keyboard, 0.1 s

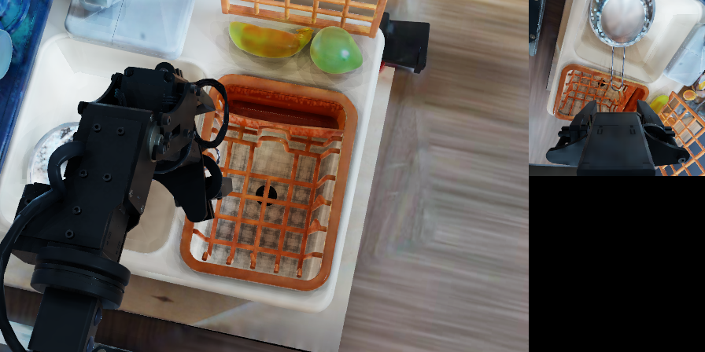R -43 574 163, 17 96 22, -22 -18 96, 50. Camera 662, 0 97 24, 100 0 0

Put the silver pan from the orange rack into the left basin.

> d2 r2
